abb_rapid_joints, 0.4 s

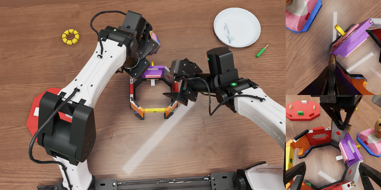R joints 16 87 45 -6 -44 -42, 318 -38 132, 31 78 -54, 94 -32 8, 84. L joints -25 112 92 -59 4 21, 379 65 116, 15 -18 -97, -72 -69 2, 9. Camera 30 52 850, 33 0 -94, -6 -100 -2
T_ROB_R: MoveAbsJ [16.3,87.3,45.0,-6.2,-43.5,-41.6], vmax, fine, tool0;
T_ROB_R: g_MoveTo 83.8;
T_ROB_L: MoveAbsJ [-24.5,112.0,92.4,-58.6,4.4,21.0], vmax, fine, tool0;
T_ROB_L: g_MoveTo 8.8;

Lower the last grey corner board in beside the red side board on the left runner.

T_ROB_R: g_MoveTo 84.2;
T_ROB_L: MoveAbsJ [-24.3,112.7,90.3,-56.2,4.5,21.5], vmax, fine, tool0;
T_ROB_L: g_MoveTo 0.0;
